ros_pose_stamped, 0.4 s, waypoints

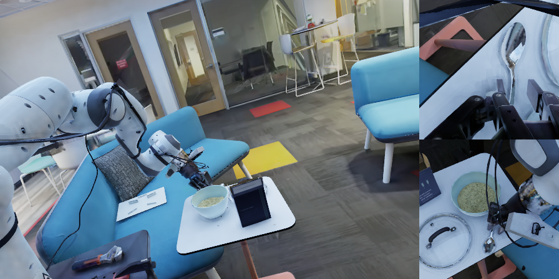R 459 534 29, 44 -26 -86, 52 -70 48, 29. Camera 362 -460 601, 15 93 -32, 93 -24 -28
pose: {position: {x: 0.4593, y: 0.5344, z: 0.0292}, orientation: {x: 0.908, y: 0.326, z: 0.167, w: 0.204}}
gripper: {position: 0.0290}

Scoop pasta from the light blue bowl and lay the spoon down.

pose: {position: {x: 0.4614, y: 0.5302, z: 0.0202}, orientation: {x: 0.914, y: 0.312, z: 0.168, w: 0.199}}
gripper: {position: 0.0234}
